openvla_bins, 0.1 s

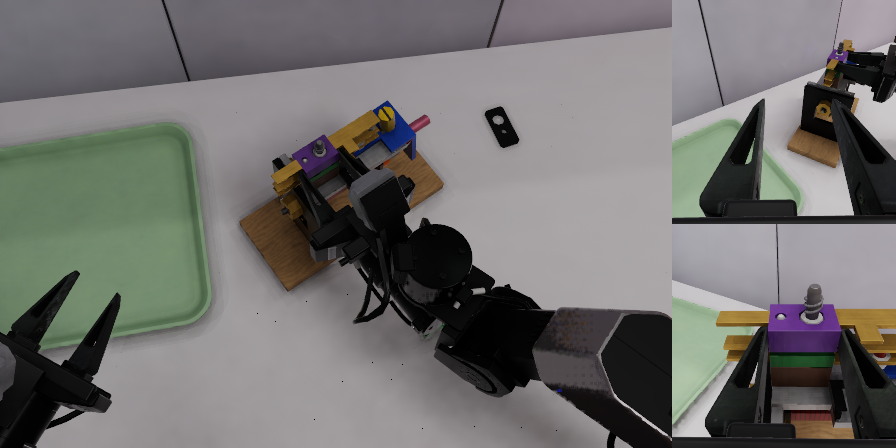R -14 -56 811, -57 -77 29, 82 -53 20, 40. L -209 64 679, 46 -83 32, 89 43 -17, 40. Camera 912, 0 -36 -93

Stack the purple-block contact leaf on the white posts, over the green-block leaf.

128 128 128 129 127 129 0 128 128 128 128 128 128 111
